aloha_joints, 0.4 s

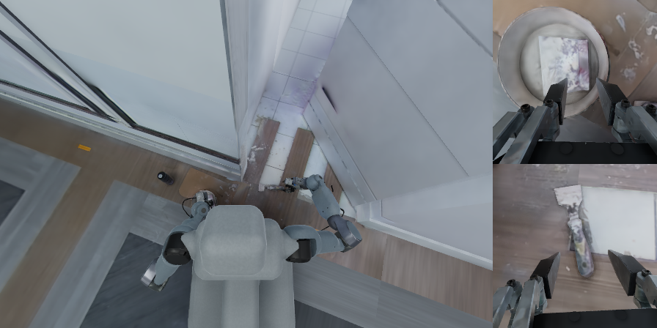R joints -59 38 -1 78 -1 0 -54, 357 -284 100, 12 50 -86, 98 -19 3, 59. L joints 94 -60 -15 -120 -73 42 -58, 241 230 138, 28 4 -96, 22 -98 2, 33. Camera 37 -33 1549, 32 0 -95, 0 -100 -1
[1.638, -1.050, -0.267, -2.092, -1.268, 0.741, -1.011, 0.32, -1.023, 0.660, -0.013, 1.367, -0.015, -0.005, -0.947, 0.58]

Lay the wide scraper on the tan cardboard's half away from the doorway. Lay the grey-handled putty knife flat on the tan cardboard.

[1.573, -1.019, -0.191, -2.064, -1.372, 0.698, -1.110, 0.32, -0.935, 0.702, -0.068, 1.292, -0.078, 0.032, -1.011, 0.57]
